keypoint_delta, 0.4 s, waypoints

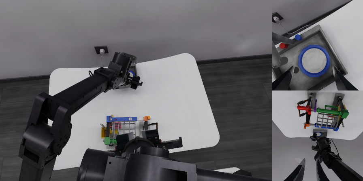R 3 431 59, -2 86 51, -99 6 -15, 20. L -45 706 346, 18 87 46, 93 0 -37, 69. Camera 743, 0 93 37, 100 0 0

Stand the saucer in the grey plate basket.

R500500500504500500495500499 L504516511505500499497501503
